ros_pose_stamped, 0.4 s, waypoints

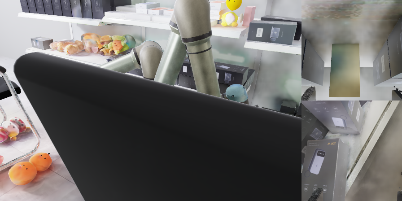R 388 -517 355, 47 -17 -87, -79 -53 -32, 84. L 636 -77 259, 91 -3 -41, 4 100 0, 87. Camera -645 -671 1012, 74 50 -45, 56 -83 0
right_pose: {position: {x: 0.3878, y: -0.5172, z: 0.3551}, orientation: {x: -0.836, y: 0.484, z: -0.255, w: 0.046}}
right_gripper: {position: 0.0844}
left_pose: {position: {x: 0.6363, y: -0.0773, z: 0.2590}, orientation: {x: 0.016, y: 0.840, z: -0.010, w: 0.543}}
left_gripper: {position: 0.0869}

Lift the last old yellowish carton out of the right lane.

right_pose: {position: {x: 0.3695, y: -0.5836, z: 0.3622}, orientation: {x: -0.938, y: 0.234, z: -0.253, w: -0.046}}
right_gripper: {position: 0.0847}
left_pose: {position: {x: 0.6475, y: -0.0899, z: 0.2500}, orientation: {x: 0.000, y: 0.835, z: -0.002, w: 0.551}}
left_gripper: {position: 0.0876}
